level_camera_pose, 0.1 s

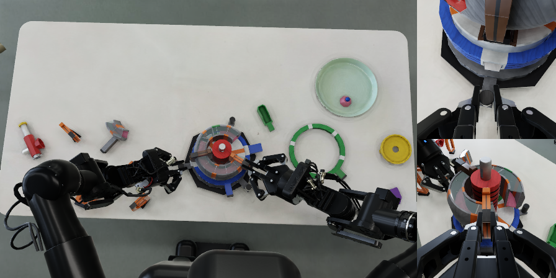R 104 1191 186, -73 50 46, 54 0 84, 13. L -79 1312 203, 61 75 27, 41 0 -91, 19. Camera 1358, 0 98 21, 100 0 0
R526798297427550546554500584013 L480828301561575527541500409019

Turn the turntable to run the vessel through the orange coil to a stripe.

R526798296426550545553501585000 L481828299561575526540500408017
